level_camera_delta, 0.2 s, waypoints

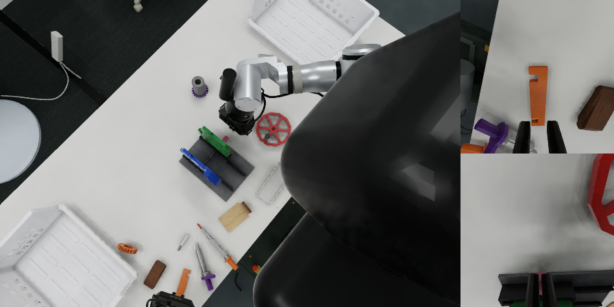R 9 878 263, -13 98 -15, 76 0 -65, 4. L -158 867 -269, 4 98 17, -96 -1 28, 19. Camera 932, 0 98 19, 100 0 0

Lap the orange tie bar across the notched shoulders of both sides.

R500500500500500500501 L501512502500500500525
